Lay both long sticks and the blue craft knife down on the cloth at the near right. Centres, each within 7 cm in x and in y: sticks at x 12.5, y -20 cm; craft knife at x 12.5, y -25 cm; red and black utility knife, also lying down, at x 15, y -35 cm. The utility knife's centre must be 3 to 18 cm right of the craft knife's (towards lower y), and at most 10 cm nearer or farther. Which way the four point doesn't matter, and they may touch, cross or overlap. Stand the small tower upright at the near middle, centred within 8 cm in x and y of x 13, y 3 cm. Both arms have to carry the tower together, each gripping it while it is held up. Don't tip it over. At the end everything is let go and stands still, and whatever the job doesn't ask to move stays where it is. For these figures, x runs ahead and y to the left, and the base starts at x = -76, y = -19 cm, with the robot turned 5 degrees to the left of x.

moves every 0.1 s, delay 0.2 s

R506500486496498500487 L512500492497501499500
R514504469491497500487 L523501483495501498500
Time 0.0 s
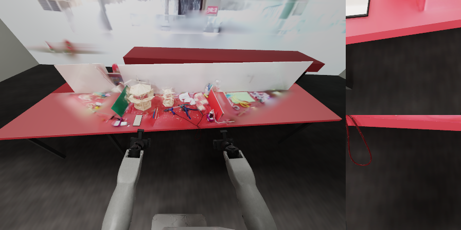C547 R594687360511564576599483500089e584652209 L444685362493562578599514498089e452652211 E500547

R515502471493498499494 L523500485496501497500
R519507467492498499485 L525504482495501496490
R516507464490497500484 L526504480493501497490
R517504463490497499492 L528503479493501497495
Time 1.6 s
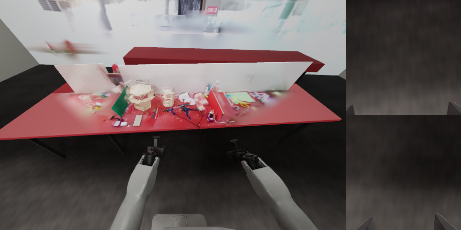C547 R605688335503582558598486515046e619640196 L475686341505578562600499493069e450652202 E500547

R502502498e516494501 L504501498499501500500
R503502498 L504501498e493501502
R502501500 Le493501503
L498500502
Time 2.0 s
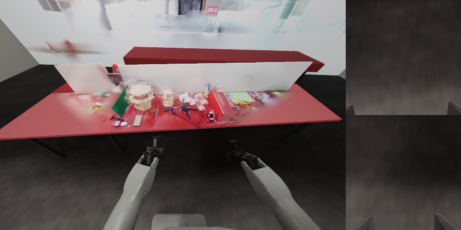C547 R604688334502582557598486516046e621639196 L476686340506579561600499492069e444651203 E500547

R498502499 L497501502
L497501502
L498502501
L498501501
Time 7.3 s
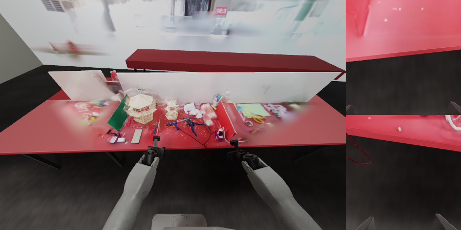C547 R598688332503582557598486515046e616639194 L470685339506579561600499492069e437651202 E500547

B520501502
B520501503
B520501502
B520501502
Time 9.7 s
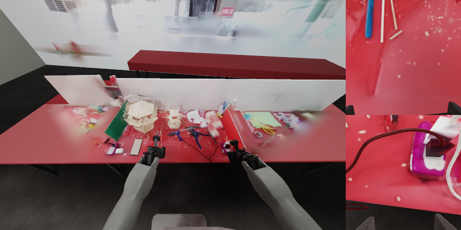C547 R603690335503582557598486515046e621640197 L475687342506579561600499492069e442652205 E500547

B520501502
B520501502
B520501502
B520502502
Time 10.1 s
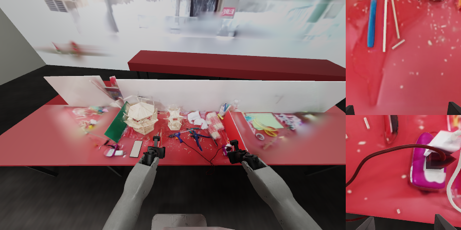C547 R602690339503582557598486515046e620641201 L474687346506579561600499492069e441653209 E500547

B520502502
B520502502
B520501502
B520501502
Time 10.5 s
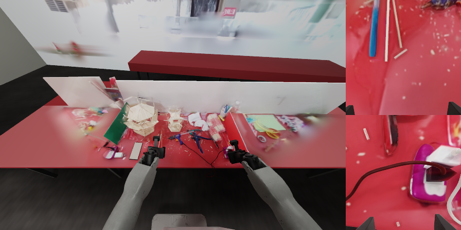C546 R605687336503582557598486515046e622638198 L477684343506579561600499491069e443650206 E500547

B521501502
B521501502
B521501503
B520501502
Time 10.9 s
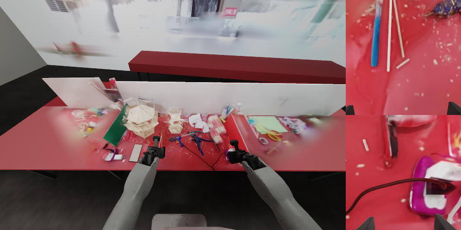C547 R603689336502582557598486516046e621640198 L474687341505579561600499493069e442652204 E500547

B520502502
B520502502
B520502502
B520501502
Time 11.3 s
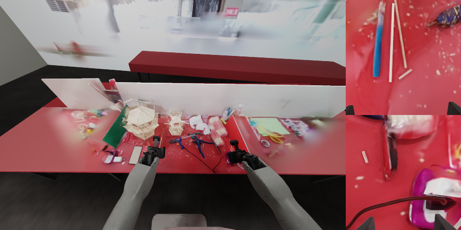C547 R607689337503582557598486515046e623640199 L478686344506579561600499491069e444652207 E500547

B520501502
B520501502
B520501502
B520501503
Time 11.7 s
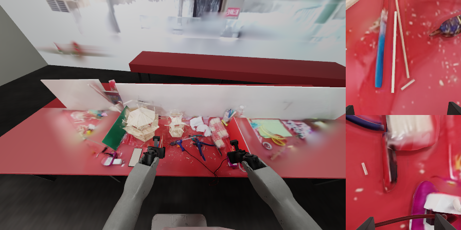C547 R603690337502582557598486516046e622640199 L475687341505579561600499493069e443652204 E500547

B520501503
B515501502
B510501501
B506501500
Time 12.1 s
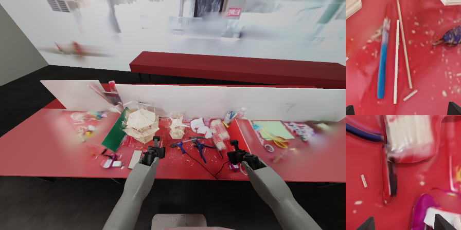C547 R601690334503582557598486515046e619640196 L473687341506579561600499492069e440652203 E500547

hold
hold
hold
hold
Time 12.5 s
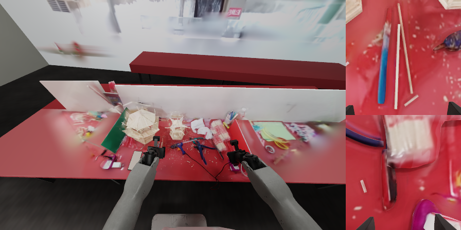C546 R601689336503582557598486515046e620639200 L473686343506579561600499491069e439652207 E500547

R499512503495500499500 L495515504498500500488
R498523507491500499500 L491529508496501500488
R500518508493500499500 L491525507496501501494
R509511514494501496500e532483535 L489523509496501501485e477496518
R508517514492501496500e534479543 L491527510496502500485e474495522
R503522512490499498500e530480545 L487528512496502501493
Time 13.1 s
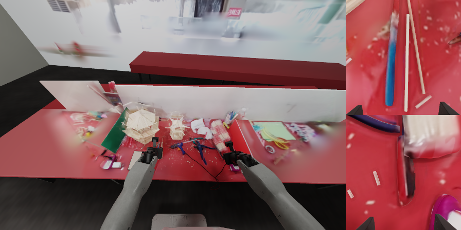C546 R599697337505587549598486515046e625636208 L470695345506582557600499491049e436651211 E500547

R511520517492501496500e519485543 L481528515496500502489
R509517517493501497500 L491527514496501501489e486496524
R507513517495501497500 L494524513497501500494e484495524
R503511511496500498500 L496517510
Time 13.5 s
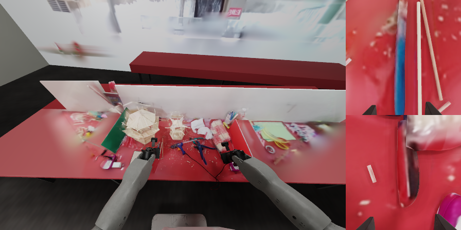C546 R598708338505593535598488518046e633631220 L465708349506586551599500488029e429649218 E500547

R500511508 L494513511
R501511506e507492515 L496512509
R502512505e510490515 L501511507e491496514
R504509504 L503509505e488495513
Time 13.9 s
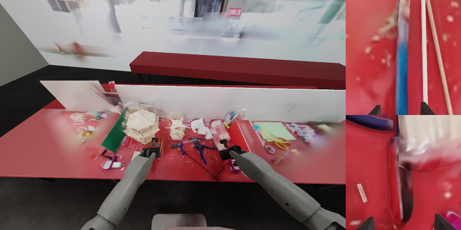C546 R598712342507594533597486518046e634630228 L465713353507586550599499488029e426648224 E500547

R507502510 L498507506
R506502509 L492505509
R502507504e508491513 L497506507
R501508503e510489514 L500507505e493497511
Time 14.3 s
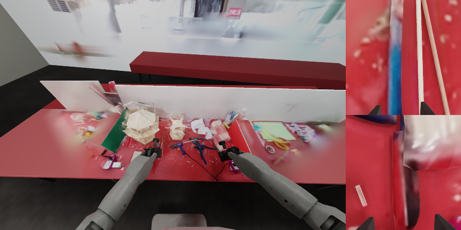C546 R598715343507595532597487519046e635627232 L466717354508586550599499487029e424647228 E500547

R504502506 L502506504e491496510
R509496511 L499502503
R506498506 L494499504
R503501501 L497500502
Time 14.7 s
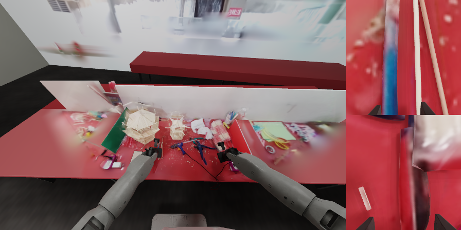C546 R597717343506595531597487519046e637625235 L467719355508587549599498486029e422646231 E500547

R503501501
R502501500
hold
hold
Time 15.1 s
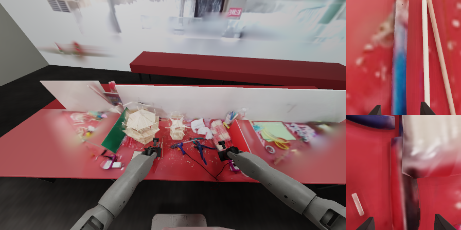C546 R598717343506595532597487519046e637625235 L466719355508586550599499487029e422646231 E500547

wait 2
R501504500 L500503501
R501507500 L499505502
R501507501 L499505503
R500507501e505493509 L501505503500501501500e494497509
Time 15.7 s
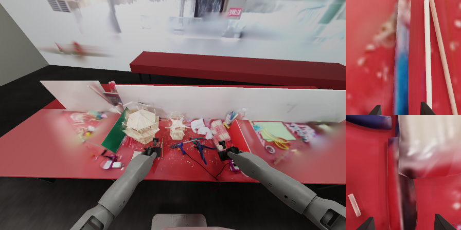C546 R599718344507594532597486518046e637625236 L465719356507586550599499488029e422645232 E500547

R499507501501500501500e507492510 L502505503e493496510
R502503504 L500504503
R507501508 L494503505
R503505504 L496505503
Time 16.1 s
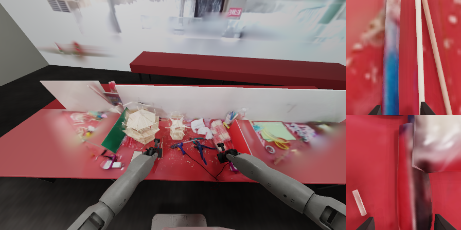C546 R598721342506595532597488519046e638623238 L467722356508587549599499486029e421645234 E500547

R499506501e502496508 L499505501
R498505501e504495509 L501504501e494497507
R498502503 L501504501e492496508
R502501505 L498503502
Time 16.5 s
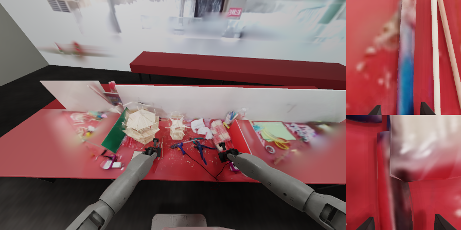C546 R598724342507595532597487519046e639622239 L466723357507586550599499487029e420644235 E500547

R501502503 L495502503
R499504501 L497503501
R498505501e502497507 L500504500
R499505501e502496508 L500505501
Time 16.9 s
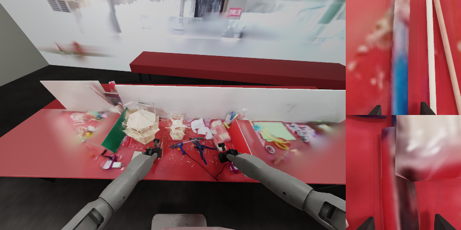C546 R600724343507594532597486518046e639621241 L466724357507587550599500487029e419643236 E500547

R498502504 L500505501e496498506
R500500500 L500500500
R500500500 L500500500
hold
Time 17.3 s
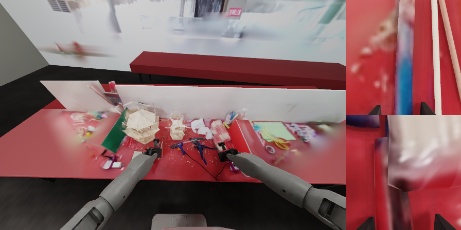C546 R602725341507594534597485520046e642621239 L467725351505586550599501488029e422643230 E500547

hold
R498501499 L501502499
R496503499 L501502499
R494505498
R495505499
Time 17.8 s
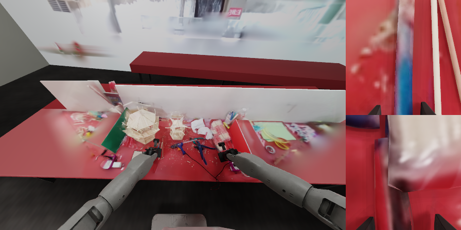C546 R602725341507594533597486520046e642621239 L467725351506586550599500488029e421643231 E500547

R496505500
R497505500500500500493e500498506 L500502499500500501493
R498504500500500500493e501497507 L500504500500500501493
R500500500 L500500500
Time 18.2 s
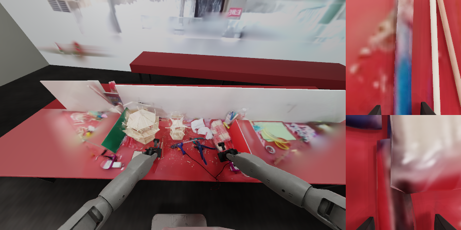C546 R601725341507594534597486520043e642621240 L467725351506586550599500488027e421643231 E500547

R500500500 L500500500
R498501499
R500502499
R500502500500500500461 L500501500500500500477
R500502500500500500461 L501502500500500500477
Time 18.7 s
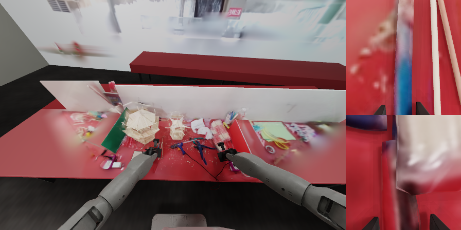C546 R599725345507594533597486518039e640619244 L466725357506586550599500487022e418642238 E500547

R500499495500500500472 L501499500500500500486
R500497491500500500472 L500495499500500500486
R502493489500500500472 L499489497500500500486
R501491489e512490496 L500484496
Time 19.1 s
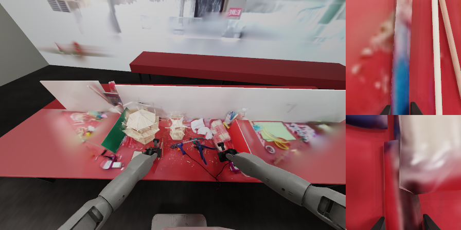C546 R599725343507594533597486519028e641618243 L466725357506586550599501487015e417642237 E500547

R498485493e512489499 L497481492e483494494
R496479498 L497481488e480493493
R488478501 L495479487
R483478503 L496480486
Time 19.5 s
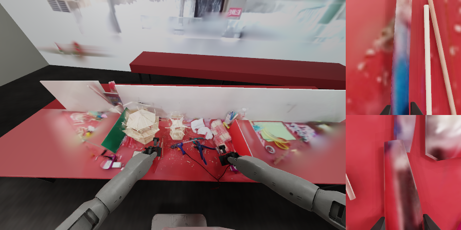C546 R599721337508595532597486518028e644616241 L466717355507586550599500487015e414641235 E500547

R488488501 L499489489
R494496501 L500499494
L499502498
L499502499
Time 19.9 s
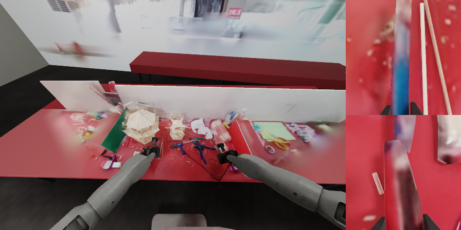C546 R593716338506594533597487519028e645615241 L465711352507586551599500486015e409639233 E500547

L500502499
L500502499
L499502499
L500502499
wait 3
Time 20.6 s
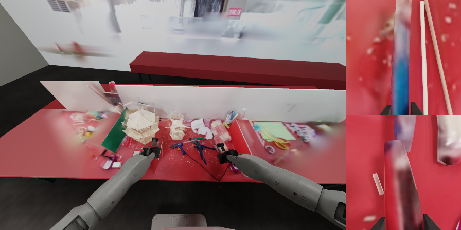C546 R594715338507594532597487519028e645615241 L465711352506586550599500486015e409639232 E500547

hold
R492500498501505502490 L506500495500506500490
R483500497501510503490 L512499489500511500490
R472500495502514506490 L516497486500515500490
R460503489501515508490 L518494488501517500490e476484511
R461506483500516508490 L519492492502518500490e477482517
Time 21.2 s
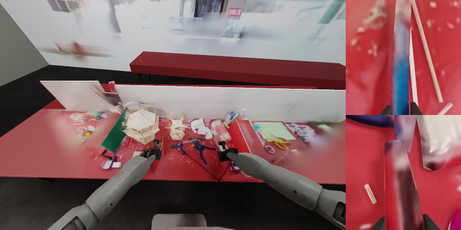C546 R593712342510593535599488504028e643617240 L470713346513587547597499475015e406637233 E500547

R465507481500517508490 L517489497502517501490
R472506477501517508490 L517489501503516501490
R478505476502517508490 L522492498502517500490
R483508470501517508490 L526495496501518499490
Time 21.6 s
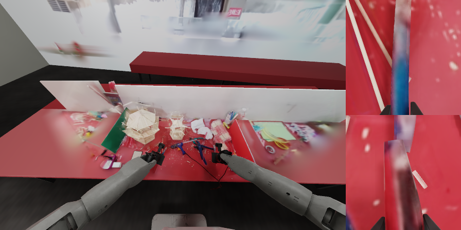C546 R580713336508594534598499480028e638624236 L478711341524587543587500451015e399632237 E500547

R487510465500517507490 L526495497501518500490e494488525
R488510464501517507490 L525494501502517500490e496488527
R487510465501517507490 L523492505503517499490
R490517472501517507490 L523492506503517499490
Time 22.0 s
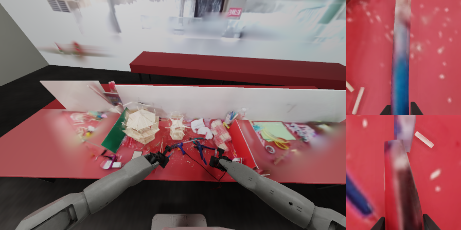C546 R576714326508593535589509456028e636628228 L490712334535588533571498430015e397628245 E500547

R492523479501517507490e492509486 L523495503502517500490
R493521488500510505490e495506495 L526496500502517500490
R499516495499503501490 L527496500502517500490
R499510500 L530495500501517499490
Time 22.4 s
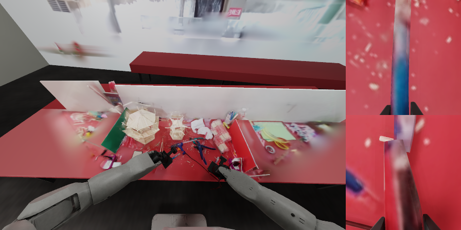C546 R573721317507594533577517438028e634630222 L496712333541587526553500415015e398624254 E500547

R498507503 L531494501501518498490
R497504502501500501514 L530494502502518499490
R497503500501500501508e504497507 L529495502502517499490
R498502499501499500511e506495508 L530495500502517499490
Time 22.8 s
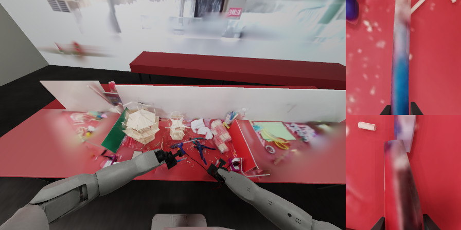C546 R573724317507594533576516437028e633631222 L507712330547587514530499405015e402622262 E500547

R501499502 L530496498501518499490
R505485505 L529496498501518499490
R506472508 L529495500502517499490
R504477506 L520495503502511499490
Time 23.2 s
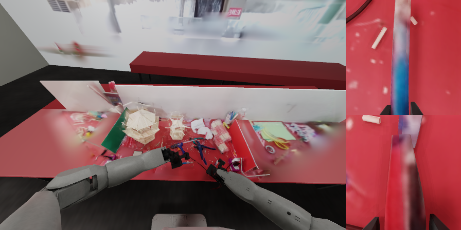C546 R573723317507594534577516438038e635629224 L518712326549587502506499400015e408621270 E500547

R505480510501495499500e515485513 L521496501501511499490
R506477513502491497500e518482517 L524499496500515499490
R509475520504486495500 L527499495501518500490
R510477525506484495500 L532496497501518499490
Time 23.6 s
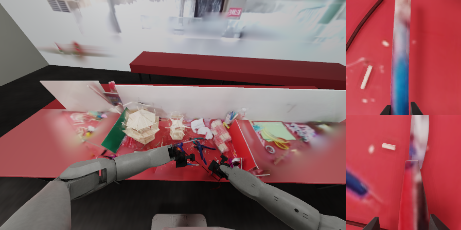C546 R574714320506594534580516443038e639625227 L525712324549587493488499401015e415620277 E500547

R508482524506483495500 L533494498501519499490e530504515
R508486520505483494500 L533495497501519499490e531506511
R507487519505483494500 L531498496501517498490
R508485522505483494500 L529501490500518499490
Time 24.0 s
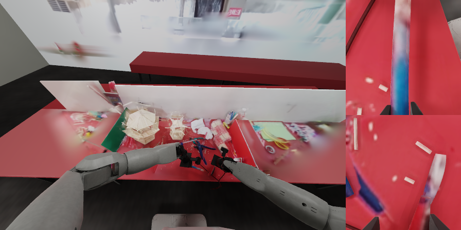C546 R578706330504590543592513464038e644619232 L536711324546587482463501407015e425619284 E500547

R509484523505483494500 L526502492500519500490
R509484523505484494500 L526499497501519500490e534506507
R510486522505484494500 L526501502501515499490e533510501
R510488521505484495500 L525507497500510498490
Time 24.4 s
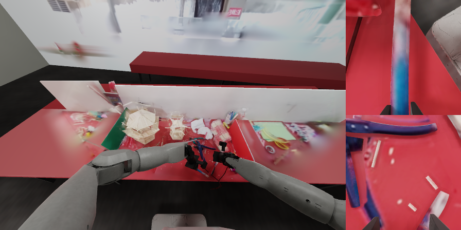C546 R580699339499586550599508488038e648614236 L544713318539587469440499420015e436621287 E500547

R508493513503490496500 L514511490499507500490
R507496508502495497500 L505515490499504501490
R503499504501495498500 L502514498e509512490
R502500503500494498500 L500515502e508513489
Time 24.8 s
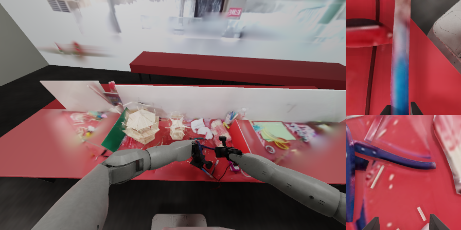C546 R583694346496583555600503504038e650610239 L553715317538586465432500427015e446623287 E500547

R503499504501495498500 L499514497
R504498504501497499500 L500512494
R503500502501498499500 L500509497
R502502499 L503506499
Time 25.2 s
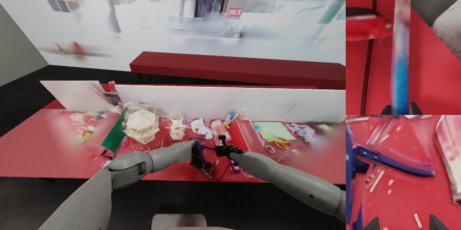C546 R583693348493583556599501510038e651609240 L551720319537586466433500426015e448626285 E500547

R501503498 L503507500
R501503497 L502508499
R500503498 L501506498
R500503498 L501503498500501500514e502506495
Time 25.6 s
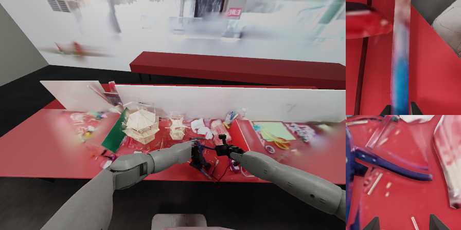C546 R583693348494582556599500511038e651608240 L551722319537586466433500426015e449627284 E500547

R500502499 L502501499500501499513e501505495
L502501497500501499511
L501501498
hold
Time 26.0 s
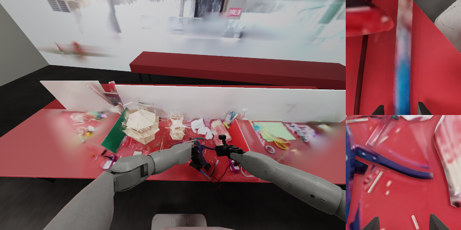C546 R583693348493583556599500512038e651608240 L551723319538586467433501426026e450628283 E500547

hold
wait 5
L500492500500494500500
L500482501500487500500
L499476501500483499500
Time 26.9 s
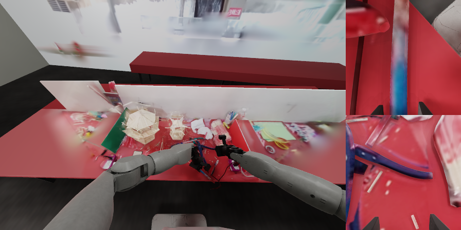C546 R583693348493583556599500512038e651608240 L552722318537587467434500425026e448628282 E500547

L491479501499481500500
L484486502499480501500
L482489502499481501500
L480493503499481501500
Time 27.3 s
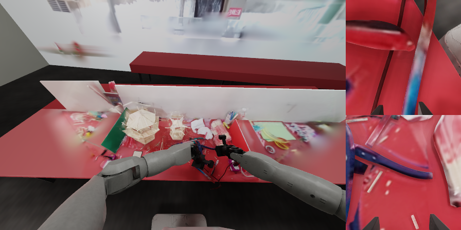C546 R583693348493583556599500512038e651608240 L552712320546586479455502411026e440629279 E500547

L478496505499481500500
L474501507499481500500
L470505507498481501500
L468507507498481501500
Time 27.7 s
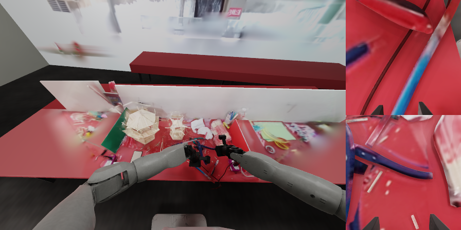C546 R583693348493583556599500512038e651608240 L546707324551586492480502402026e430631272 E500547

L469506507499481501500
L469505507499481501506
L470506506498481500506
L471506506498481500505e490513469
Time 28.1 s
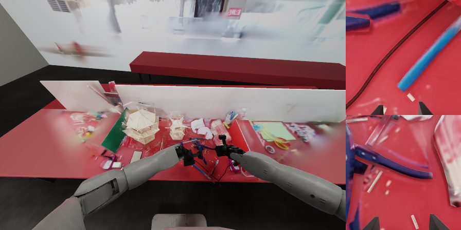C546 R583693348493583556599500512038e651608240 L534708330551586505508502400028e423634263 E500547

L471507506498481501500
L472508503498481501500
L473507502498482500500
L473507503498482500500
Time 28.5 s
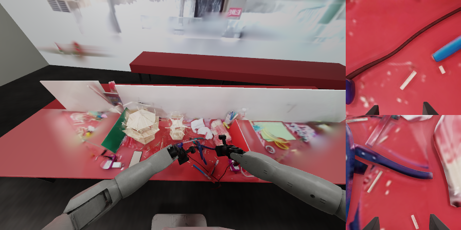C546 R583693348493583556599500512038e651608240 L523708336548586519535501406033e420638253 E500547

L471506506499481500500
L472506506499481500500
L475507503498482500500
L476508502497482500505e506509479
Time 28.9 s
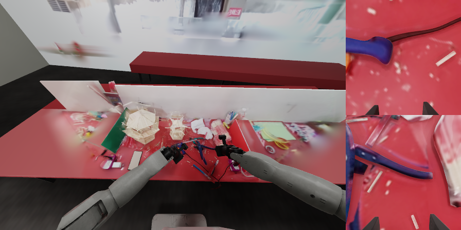C546 R583693348493583556599500512038e651608240 L510708342541586532559502419033e420642243 E500547

L480505503498482499505e508509481
L477503506499482499500
L475503507499482500500
L477506505498482500500
